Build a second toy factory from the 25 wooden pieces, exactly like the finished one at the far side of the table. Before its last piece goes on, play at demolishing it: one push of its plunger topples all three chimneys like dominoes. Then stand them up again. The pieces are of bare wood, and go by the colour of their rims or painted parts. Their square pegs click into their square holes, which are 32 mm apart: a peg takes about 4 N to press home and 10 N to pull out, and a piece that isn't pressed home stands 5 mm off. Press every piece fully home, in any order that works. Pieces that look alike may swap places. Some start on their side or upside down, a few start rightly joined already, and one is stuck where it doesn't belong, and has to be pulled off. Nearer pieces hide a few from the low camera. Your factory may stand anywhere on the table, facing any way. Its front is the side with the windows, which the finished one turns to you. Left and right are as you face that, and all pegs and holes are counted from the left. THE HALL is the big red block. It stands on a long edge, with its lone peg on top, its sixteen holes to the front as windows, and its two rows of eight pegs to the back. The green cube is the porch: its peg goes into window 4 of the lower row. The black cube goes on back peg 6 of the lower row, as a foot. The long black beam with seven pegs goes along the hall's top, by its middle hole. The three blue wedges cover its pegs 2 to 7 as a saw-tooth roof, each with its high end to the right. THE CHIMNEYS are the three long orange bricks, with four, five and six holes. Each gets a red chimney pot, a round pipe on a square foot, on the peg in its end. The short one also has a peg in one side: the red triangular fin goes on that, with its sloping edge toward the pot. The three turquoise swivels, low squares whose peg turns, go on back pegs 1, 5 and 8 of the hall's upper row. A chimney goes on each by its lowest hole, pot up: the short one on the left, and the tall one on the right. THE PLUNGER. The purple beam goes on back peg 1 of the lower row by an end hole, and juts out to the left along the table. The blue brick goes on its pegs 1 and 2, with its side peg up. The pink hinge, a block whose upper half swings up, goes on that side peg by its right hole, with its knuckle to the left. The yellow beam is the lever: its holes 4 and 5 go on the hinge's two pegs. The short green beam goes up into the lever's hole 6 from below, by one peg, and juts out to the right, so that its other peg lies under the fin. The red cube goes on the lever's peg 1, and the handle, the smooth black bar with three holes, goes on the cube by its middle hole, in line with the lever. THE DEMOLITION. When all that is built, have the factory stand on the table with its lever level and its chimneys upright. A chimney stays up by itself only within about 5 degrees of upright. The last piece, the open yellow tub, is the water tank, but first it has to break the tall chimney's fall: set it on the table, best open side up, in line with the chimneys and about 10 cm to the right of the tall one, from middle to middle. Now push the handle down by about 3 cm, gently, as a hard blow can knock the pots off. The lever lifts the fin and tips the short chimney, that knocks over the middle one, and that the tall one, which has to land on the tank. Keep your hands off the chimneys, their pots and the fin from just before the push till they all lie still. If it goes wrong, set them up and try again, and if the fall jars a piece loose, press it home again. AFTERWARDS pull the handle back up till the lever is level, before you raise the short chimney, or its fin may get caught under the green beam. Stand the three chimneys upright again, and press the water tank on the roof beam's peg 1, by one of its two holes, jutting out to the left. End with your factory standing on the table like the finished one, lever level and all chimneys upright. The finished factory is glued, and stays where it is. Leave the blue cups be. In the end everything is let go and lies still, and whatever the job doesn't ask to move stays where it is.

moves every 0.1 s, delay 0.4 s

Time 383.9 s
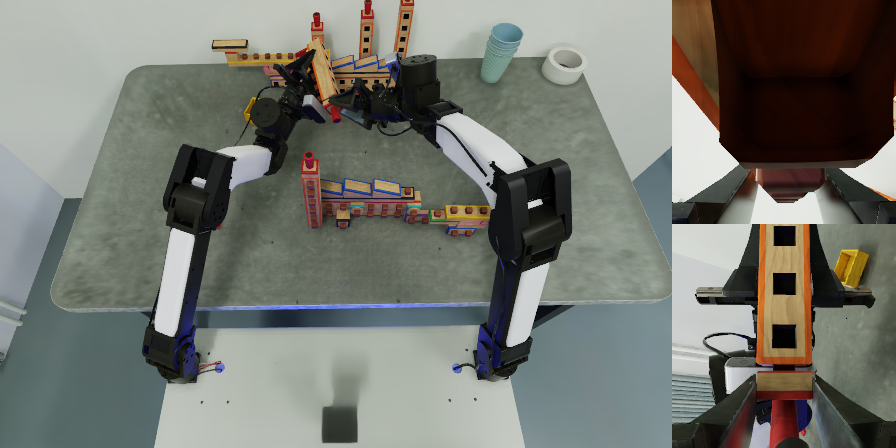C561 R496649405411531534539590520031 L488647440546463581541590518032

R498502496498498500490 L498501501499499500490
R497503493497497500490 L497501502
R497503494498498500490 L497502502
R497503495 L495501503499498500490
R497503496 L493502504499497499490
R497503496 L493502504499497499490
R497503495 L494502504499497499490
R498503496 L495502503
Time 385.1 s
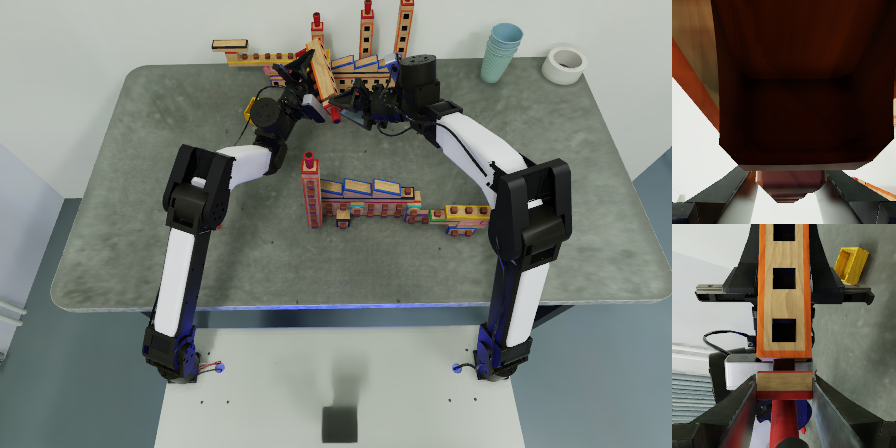C561 R496649405411532534539590519032 L487647441545463581541590518032

R501498502
R501497502
R501498502
R501498502
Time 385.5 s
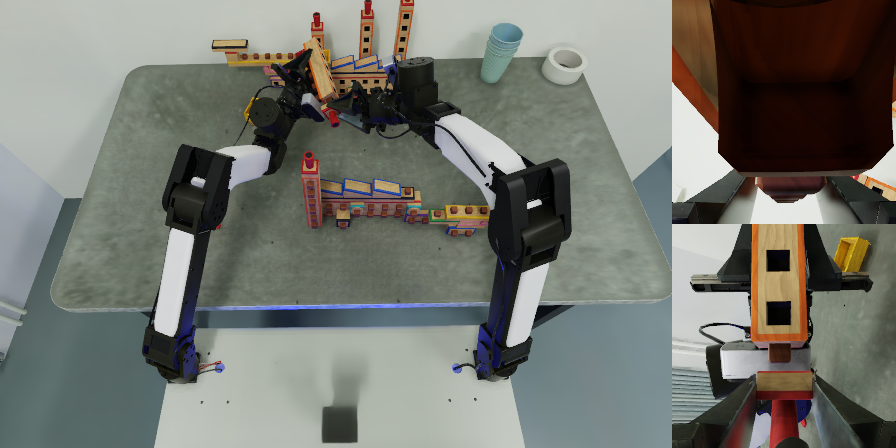C561 R495651403411532531539590518032 L486647441543463582541589519032

R501498501
R501498501
R501498501
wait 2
R501500497 L505504497500503501490
R502500495 L510506494500505502490
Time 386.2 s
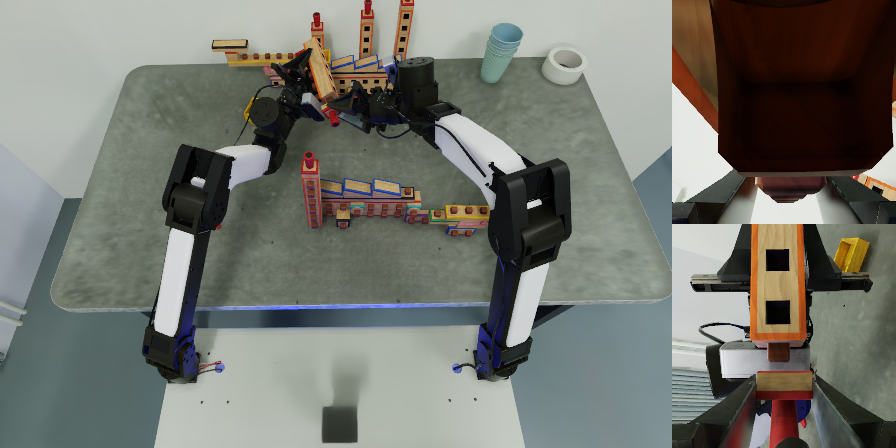C561 R495650404411532532539590518032 L486647441543463583541589518032

R501501495 L510505494500505502490
R501504494 L506503496
R502505492 L503501498
R501504492 L501501498
R501502496 L501501498
R501502499
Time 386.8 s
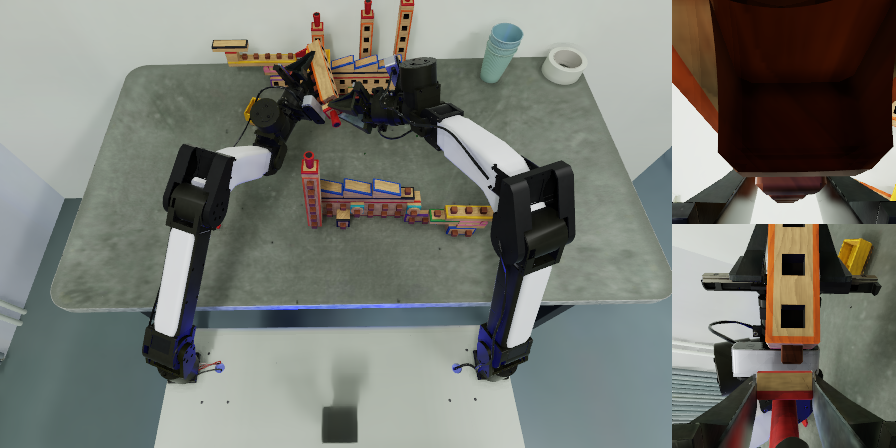C561 R496650402411532532539590519032 L488648441546464581540590517032

R502503500499499499490
R503503500
R503503500
R502504500499499498490
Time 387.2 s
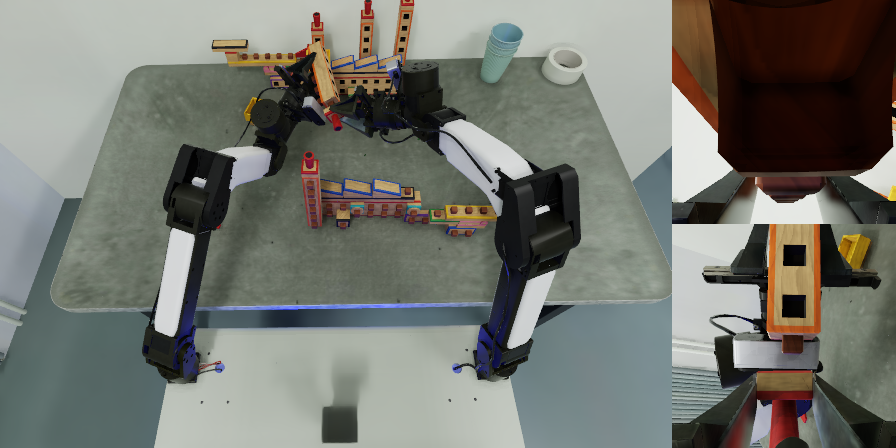C561 R496650400411532532539590519032 L488649440547464581540590516032

R502503500
R502504500
R502504500
R502504500499498499490
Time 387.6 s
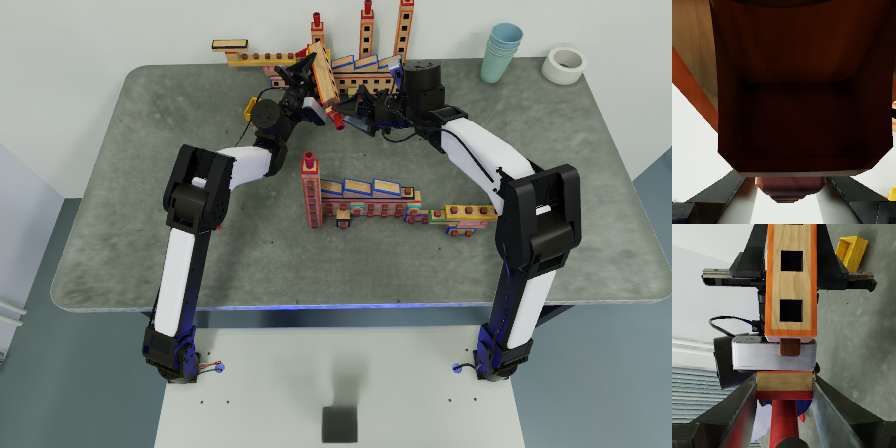C561 R498650401411532532539590519031 L488649440547464581540590516032

R501504500
R500504499
R499504498
R499503498
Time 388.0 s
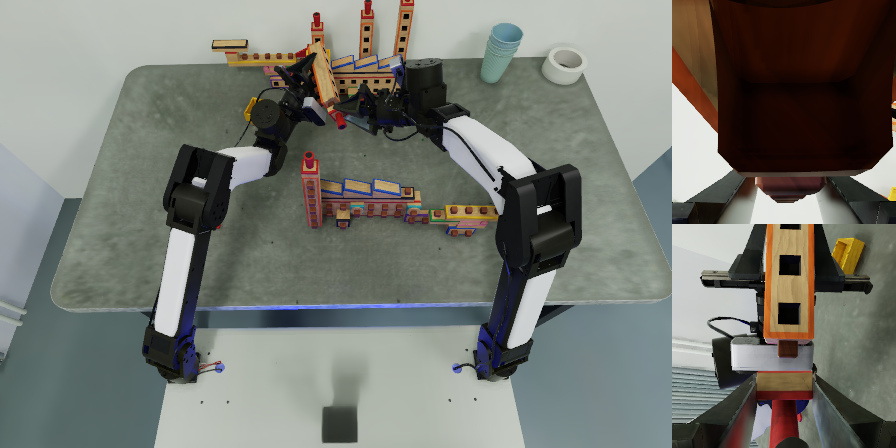C561 R498650401411533532540589520031 L488649440547464581540590516032

R499503499
R499503499
R499502499
hold
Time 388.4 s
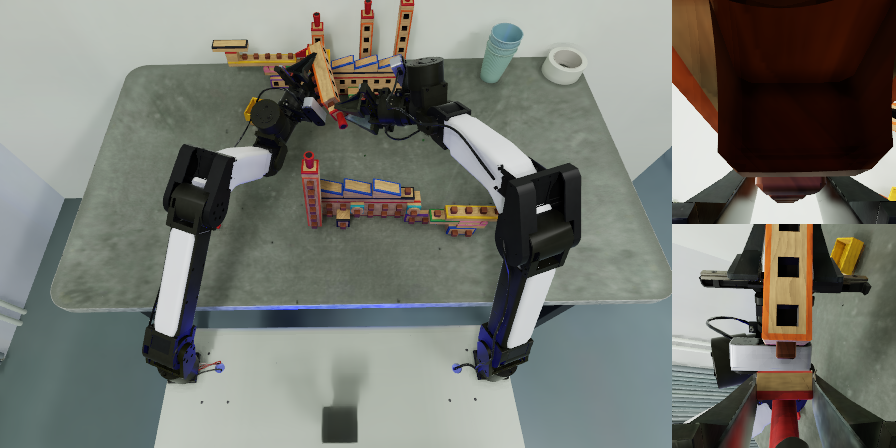C561 R499650402411534531541589520032 L488649440547464581540590516032

hold
R498501499
R497500498
R496500497
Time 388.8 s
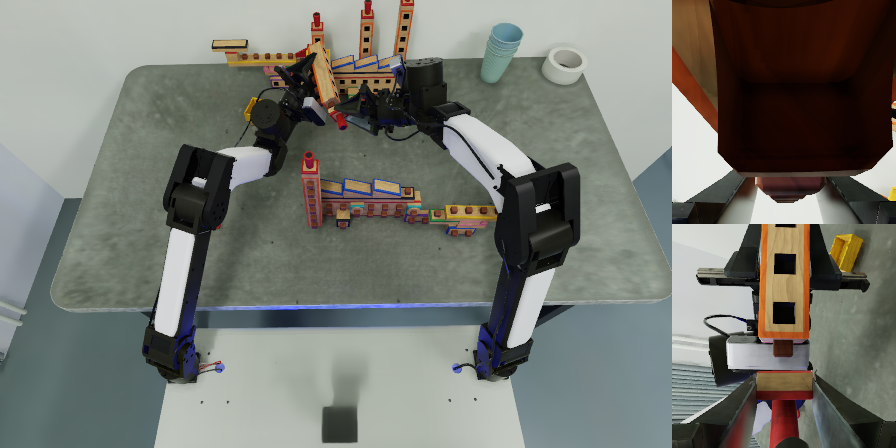C561 R499650401411534530541589519032 L488649440547464581540590516032

R496500497
R497500501499502500490
R498500504499504501490
R499499507500505501490
R499499507500505501490
R500500505499504501490
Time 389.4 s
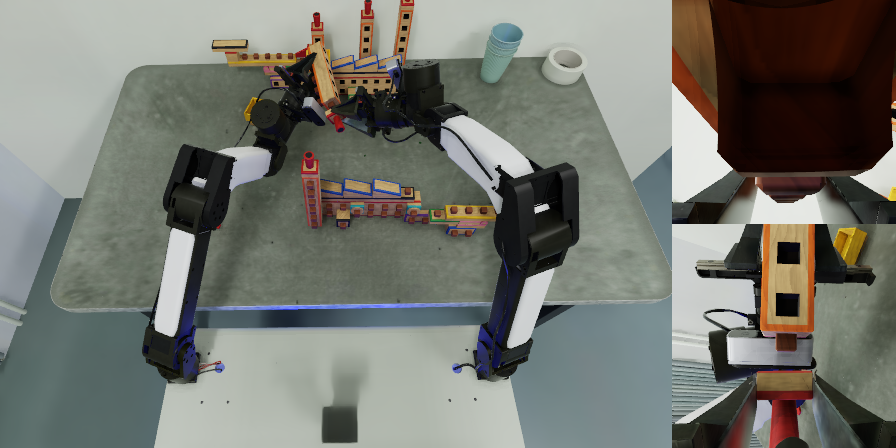C561 R497651400411534529541589519032 L488649440547464581540590516032

R501502503499503500490
R501502503
R500502502
R500502503
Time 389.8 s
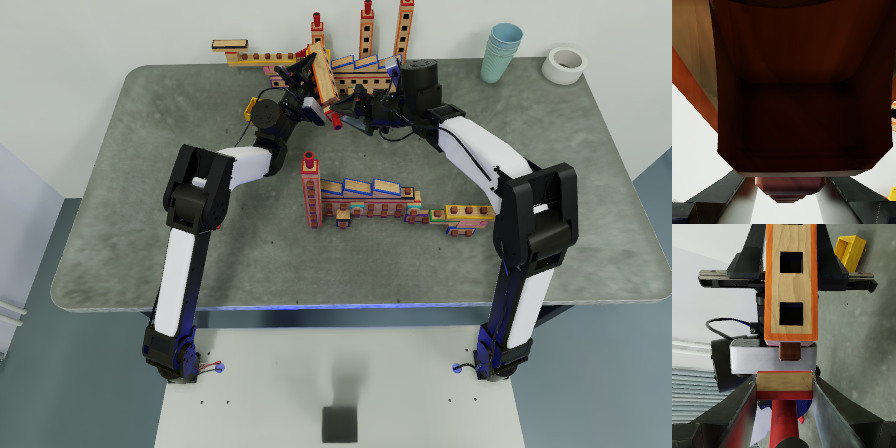C561 R496650402411533533540590518032 L488649440547464581540590516032

R500501504
R500500504
R500498505
R500499505
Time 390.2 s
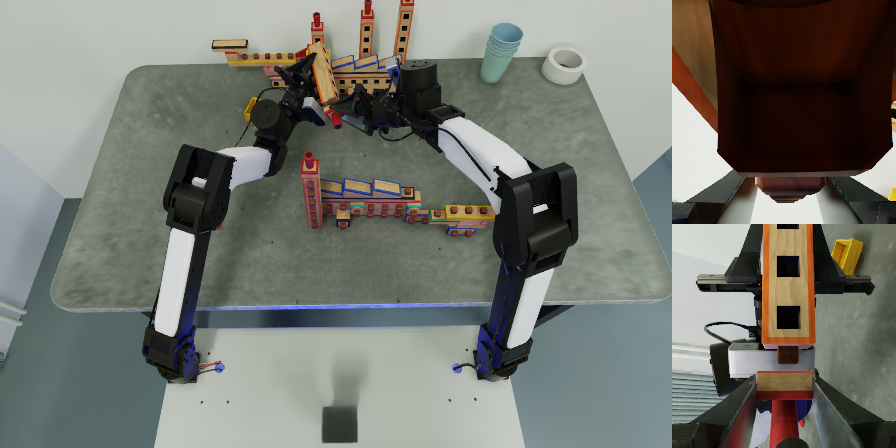C561 R496650402412533534541590517031 L488649440547464581540590516032

R499500505
R500500504
R500500502
hold
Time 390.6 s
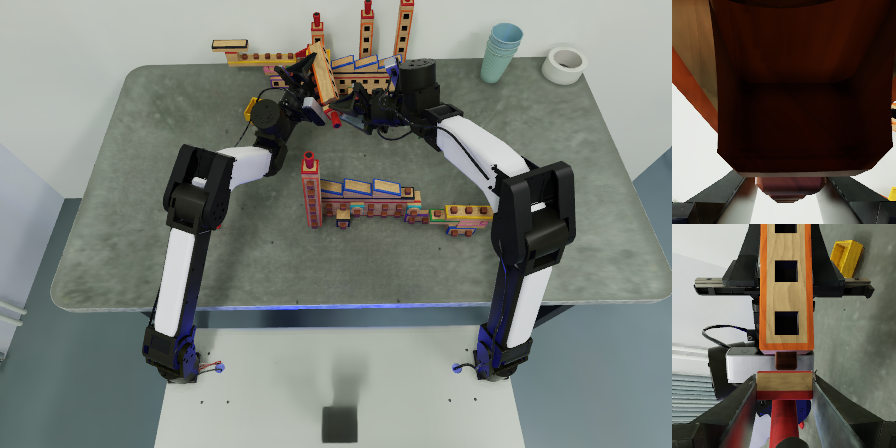C561 R496651403412534534541590517031 L488649440547464581540590516032

hold
R501499504 L502500499
R501498507501502500490 L504499498500501500490
R501499506 L504499498
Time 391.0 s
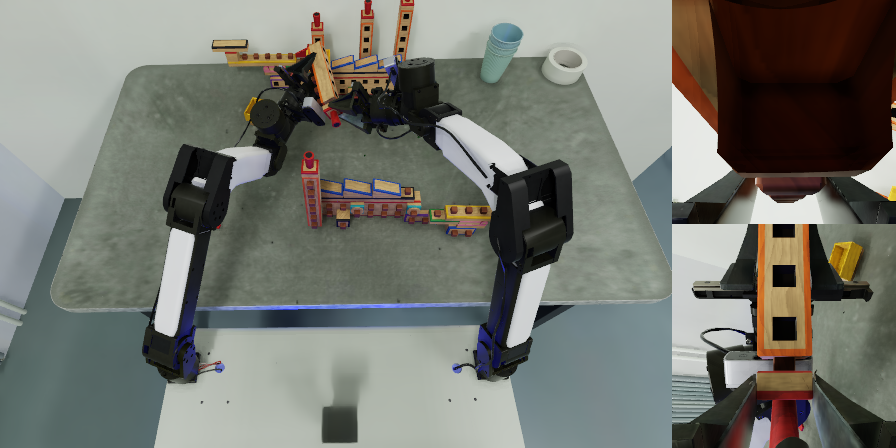C561 R496651404412534534541590517032 L488649440547464581540590516032

R502498507502502500490 L505499497501502500490
R503496509503503500490 L507499496
R503496509503503500490 L508498496501503500490
R503496508503503500490 L510498494501504500490
R503496508503503500490 L512498493502505501490
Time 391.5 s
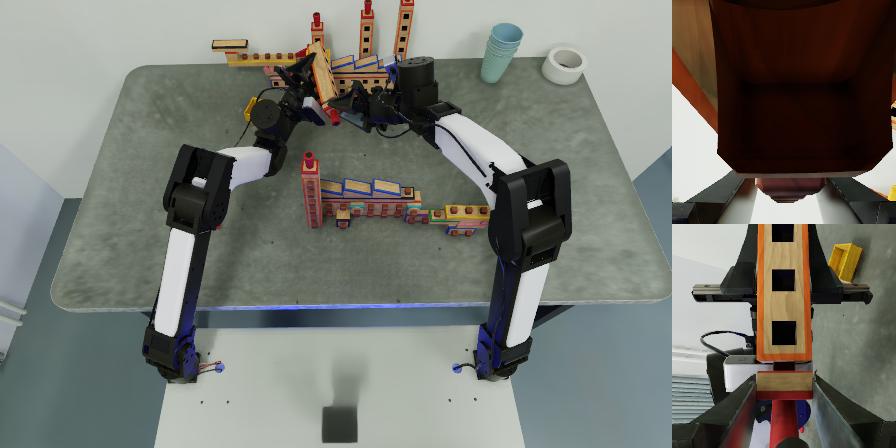C561 R496651405412533534541590517032 L488649440547464581540590516032

R503496509503503500490 L513498493502505501490
R504496511503503500490 L513498492502505501490
R505495513504504499490 L515497491502506501490
R506494514504506499490 L516498490502507501490
R507494514505506499490 L517498490502507501490
R507495514505506499490 L519497489502508501490
